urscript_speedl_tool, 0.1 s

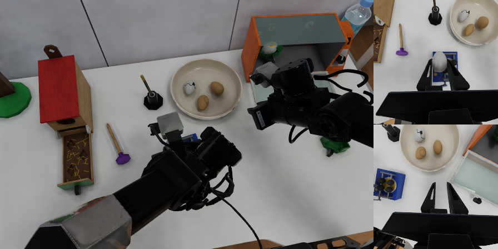R 172 568 334, -32 78 53, 86 0 52, 28. L -30 573 231, -21 72 66, 94 -3 33, 34. Camera 673, 0 89 45, 100 0 0

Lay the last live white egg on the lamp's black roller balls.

speedl(in_tool([0.000, 0.000, 0.000, 0.00, 0.00, 0.00]), a=5) # right
rq_move(182) # right
speedl(in_tool([-0.015, 0.086, -0.021, 0.00, 0.00, 0.00]), a=5) # left
rq_move(185) # left
